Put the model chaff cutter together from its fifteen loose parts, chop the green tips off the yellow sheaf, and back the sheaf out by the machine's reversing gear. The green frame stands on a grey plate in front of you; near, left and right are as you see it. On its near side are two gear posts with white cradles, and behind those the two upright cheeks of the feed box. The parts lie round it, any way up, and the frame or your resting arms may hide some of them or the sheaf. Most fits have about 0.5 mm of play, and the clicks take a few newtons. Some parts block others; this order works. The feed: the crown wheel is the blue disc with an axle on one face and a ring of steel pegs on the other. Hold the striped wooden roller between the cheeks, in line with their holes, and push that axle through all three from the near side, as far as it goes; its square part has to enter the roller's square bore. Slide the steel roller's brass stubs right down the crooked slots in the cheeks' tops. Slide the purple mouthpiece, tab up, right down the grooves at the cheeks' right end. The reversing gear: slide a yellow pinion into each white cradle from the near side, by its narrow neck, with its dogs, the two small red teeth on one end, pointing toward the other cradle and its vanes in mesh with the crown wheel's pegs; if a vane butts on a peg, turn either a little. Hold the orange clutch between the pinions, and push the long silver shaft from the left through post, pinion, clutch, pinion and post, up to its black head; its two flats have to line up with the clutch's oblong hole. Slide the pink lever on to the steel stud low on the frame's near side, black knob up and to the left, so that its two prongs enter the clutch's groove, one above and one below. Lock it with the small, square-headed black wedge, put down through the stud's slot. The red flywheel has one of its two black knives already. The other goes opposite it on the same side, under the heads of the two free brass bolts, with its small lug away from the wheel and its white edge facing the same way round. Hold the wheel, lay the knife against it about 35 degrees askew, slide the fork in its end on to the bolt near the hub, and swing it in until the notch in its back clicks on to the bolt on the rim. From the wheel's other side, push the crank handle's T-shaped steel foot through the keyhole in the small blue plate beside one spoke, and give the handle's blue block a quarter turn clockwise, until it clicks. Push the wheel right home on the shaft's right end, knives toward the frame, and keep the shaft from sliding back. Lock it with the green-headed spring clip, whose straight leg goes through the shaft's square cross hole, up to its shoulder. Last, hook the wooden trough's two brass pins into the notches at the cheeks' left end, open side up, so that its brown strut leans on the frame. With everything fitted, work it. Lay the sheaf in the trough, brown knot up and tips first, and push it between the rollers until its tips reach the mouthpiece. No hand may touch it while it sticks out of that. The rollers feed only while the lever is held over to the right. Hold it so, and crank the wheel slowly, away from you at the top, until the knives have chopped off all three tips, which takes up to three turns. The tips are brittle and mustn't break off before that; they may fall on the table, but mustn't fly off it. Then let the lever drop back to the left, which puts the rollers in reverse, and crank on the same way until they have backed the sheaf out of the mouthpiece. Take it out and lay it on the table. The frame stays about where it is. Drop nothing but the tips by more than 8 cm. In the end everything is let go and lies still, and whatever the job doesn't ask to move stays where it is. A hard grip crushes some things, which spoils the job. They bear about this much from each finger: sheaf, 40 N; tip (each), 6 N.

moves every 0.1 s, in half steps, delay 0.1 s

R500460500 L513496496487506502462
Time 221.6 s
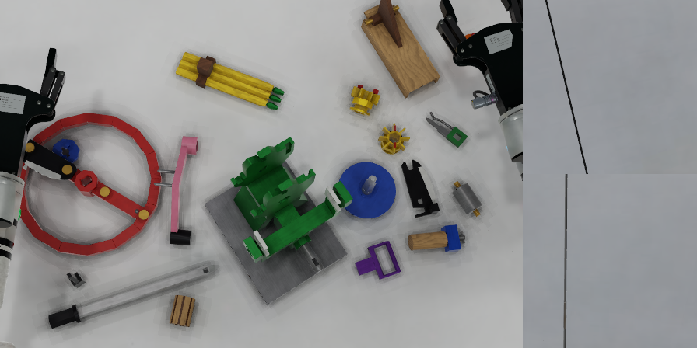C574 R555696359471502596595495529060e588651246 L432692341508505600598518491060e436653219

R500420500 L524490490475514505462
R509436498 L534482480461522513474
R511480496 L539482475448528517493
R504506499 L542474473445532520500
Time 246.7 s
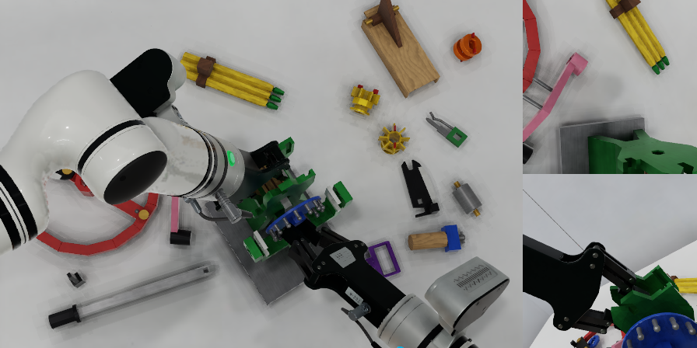C574 R504709296431525568564565541017e597655217 L497702306533593516579464549028e430609262

R497498506 L490476498
L492480499
R497500504 L494482501
L494484501
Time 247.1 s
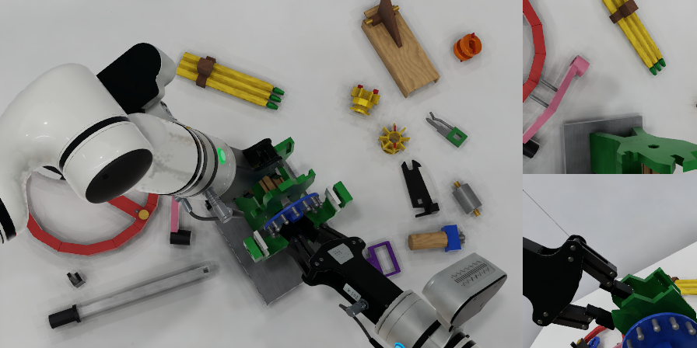C574 R504709297431525568564565541017e597655218 L495698306533593516579464549028e428606262

L494484499
L496486499
R497500506 L498492500
R497500508 L498496502
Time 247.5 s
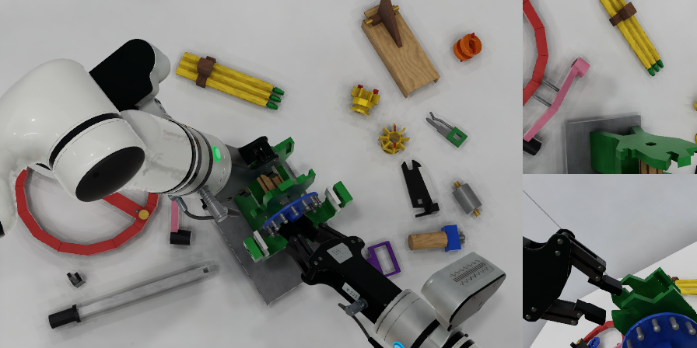C574 R503709297431525568564565541017e596655218 L495696306533593516579464549028e427605262

R497498504
hold
Re504498509
Re504498509
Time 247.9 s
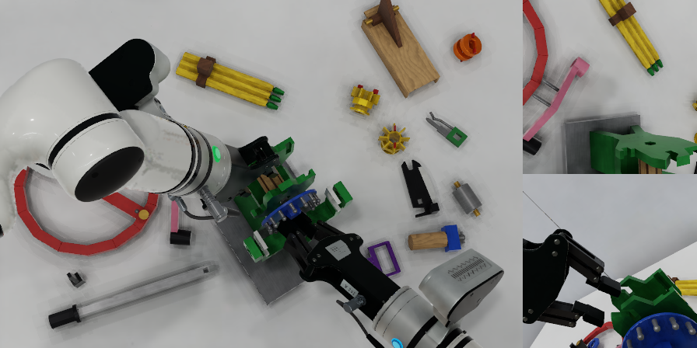C574 R503709297431525568564565540017e596655219 L495696306533593516579464549028e426605262

hold
hold
hold
hold
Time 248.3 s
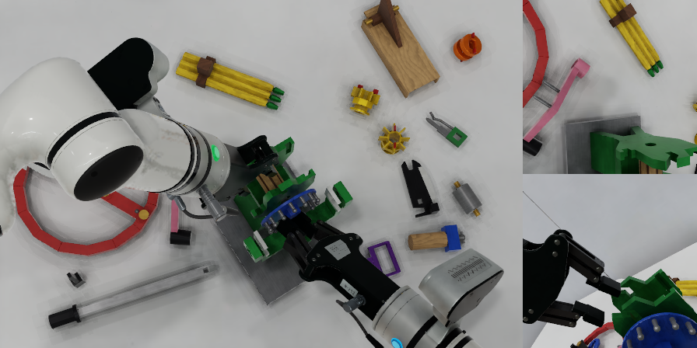C574 R503708298431525568564565541017e597655220 L495696306533593517579464549028e426604262

R497500504
R497500506
R495500507
R494500509
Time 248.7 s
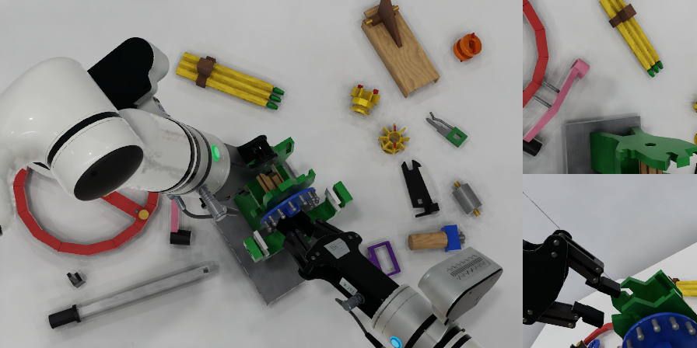C574 R503709298431525568564565541017e596655220 L495696306533593517579464549028e426604262

R494500509
R495500507
R495500503
hold
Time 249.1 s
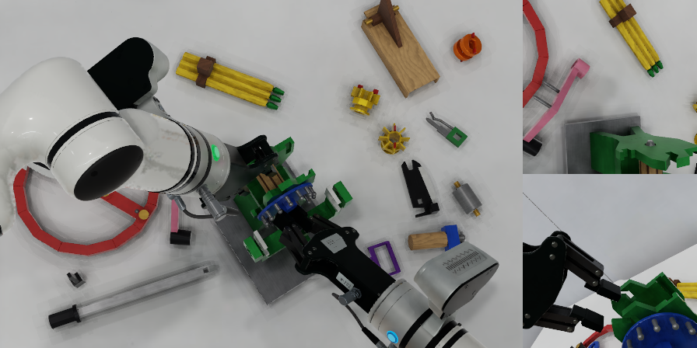C574 R502709299431525568564565541017e596656221 L495696306533593517579464549028e426604262

hold
hold
R498500502498500500514
R498500502498500500505
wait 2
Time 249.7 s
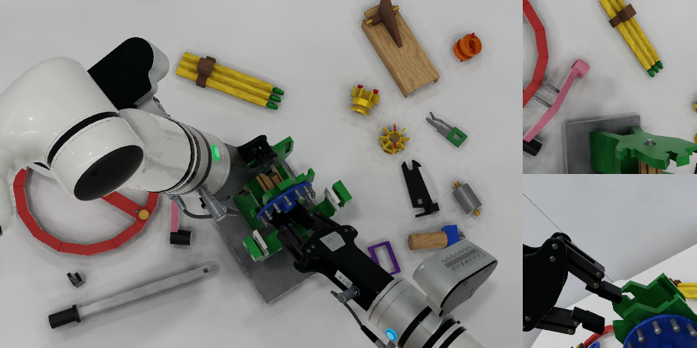C574 R502708300431526568564565540022e596656221 L495696306533593517579464549028e426604262

hold
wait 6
R508500491 L500460500
R514500480 L500420500
R525496472 L503440505
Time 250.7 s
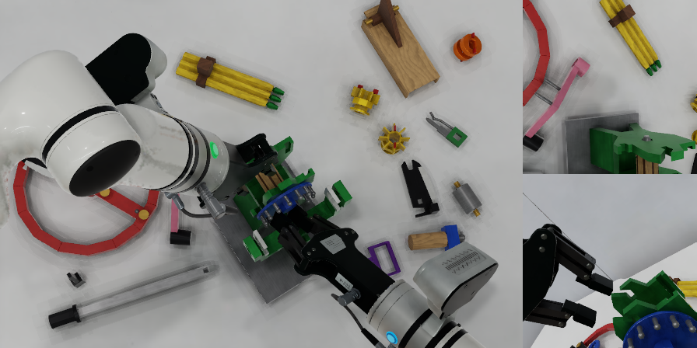C574 R503709298431526568564566540022e597655219 L495688306533593516579464549028e426602262

R534492468 L500482502
R562500483491494480500 L499500496
R586510499481488460500
R598508508475486451500
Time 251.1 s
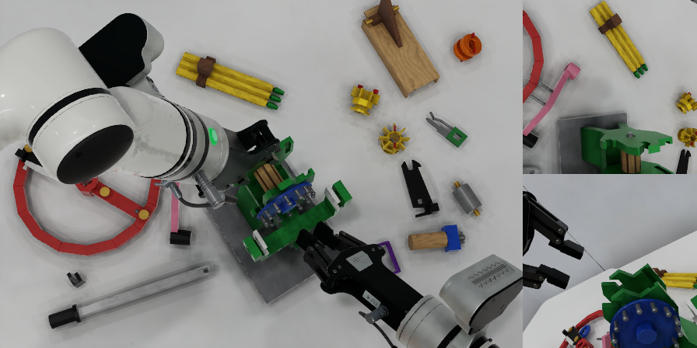C574 R514709295433539563571558539022e603652214 L495685306533593517579463549028e425598262

R595514501471482448500
R595514505471482446512
R591508513474480444512e521494593
R588504518476478445507
